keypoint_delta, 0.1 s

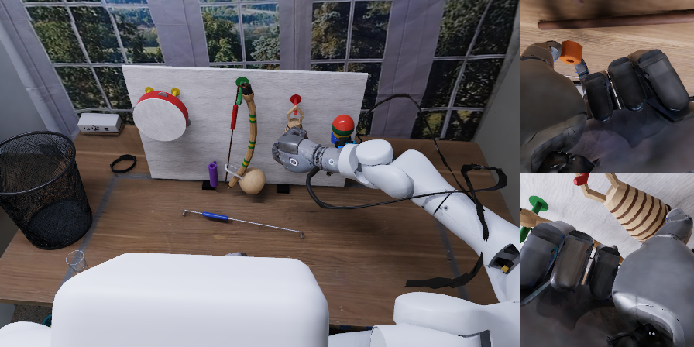R 93 684 792, 7 25 97, 100 3 -8, 80, tips -57 -123 227, -53 -218 227, -17 -149 123, 4 -150 118, 19 -160 112. L -13 909 541, 41 87 28, -55 -1 83, 19, tips -66 146 222, -67 176 223, -34 144 125, -13 145 122, 3 153 114. Camera 954, 0 71 71, 100 0 0

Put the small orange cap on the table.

R500500500495500500504500499t500500500i500500500 L568499514514498484492498515l500500500
